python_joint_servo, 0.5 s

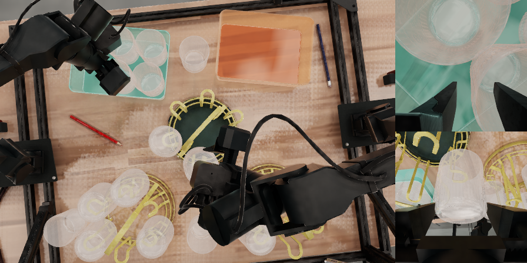R joints 14 107 103 -57 20 28, -53 -2 231, 22 52 -83, -94 34 -3, 71. L joints 50 99 68 -51 2 7, 227 214 88, 8 -12 -99, -80 -60 0, 30. Camera 0 9 799, 4 -1 -100, -11 -99 1
right.servo_j([0.248, 1.865, 1.804, -0.998, 0.343, 0.492])
right.gripper.move(0.071)
left.servo_j([0.873, 1.728, 1.184, -0.883, 0.037, 0.120])
left.gripper.move(0.030)

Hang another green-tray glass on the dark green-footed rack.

right.servo_j([0.238, 1.858, 1.715, -0.912, 0.330, 0.487])
right.gripper.move(0.057)
left.servo_j([0.872, 1.735, 1.184, -0.882, 0.036, 0.118])
left.gripper.move(0.000)
